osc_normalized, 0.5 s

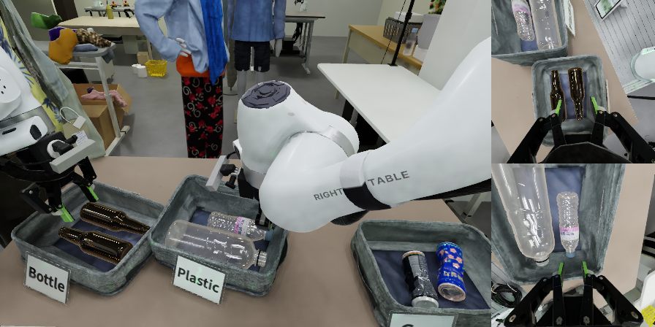R 418 -58 108, 27 -8 -96, 92 -27 28, 42. L 396 351 145, -12 -33 -94, -94 35 0, 62. Camera -46 7 580, 82 -1 -57, 0 -100 2

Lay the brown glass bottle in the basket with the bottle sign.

[-0.006, 0.007, 0.130, 0.000, 0.000, 0.000, 0.06, -0.001, 0.000, -0.002, 0.002, -0.001, 0.001, -0.42]
